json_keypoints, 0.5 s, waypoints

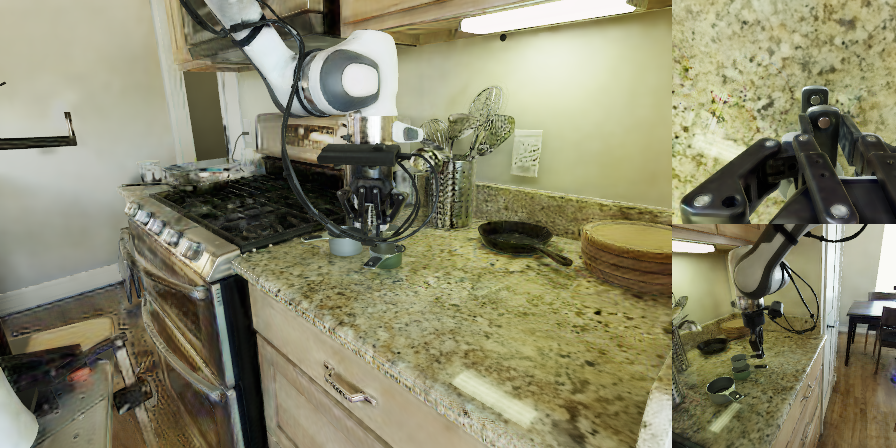R 598 74 91, -3 -4 -100, -57 82 -1, 25. Camera 216 -484 341, 46 83 -32, 87 -49 -4
{"arm": {"points": [601.6, 78.5, 210.8, 610.3, 55.6, 91.2, 584.8, 92.6, 90.7]}}

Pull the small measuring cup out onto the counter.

{"arm": {"points": [611.9, -2.5, 202.0, 614.5, -12.7, 82.0, 603.1, 3.8, 82.0]}}
